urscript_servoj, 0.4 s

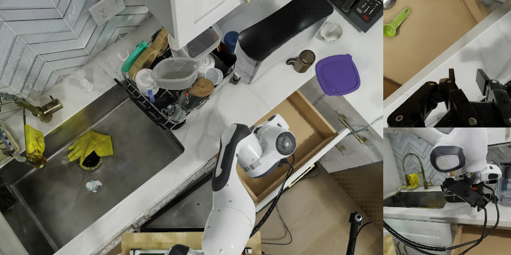R joints -36 -1 9 -129 28 136 -44, 528 -208 319, 30 17 -94, 3 98 19, 38. Camera 256 -7 1642, 21 0 -98, 0 -100 0
servoj([-0.6341, -0.0157, 0.1618, -2.2481, 0.4920, 2.3807, -0.7613])
rq_move(145)

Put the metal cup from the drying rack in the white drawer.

servoj([-0.5548, -0.2350, 0.1747, -2.3194, 0.5902, 2.2774, -1.0412])
rq_move(148)
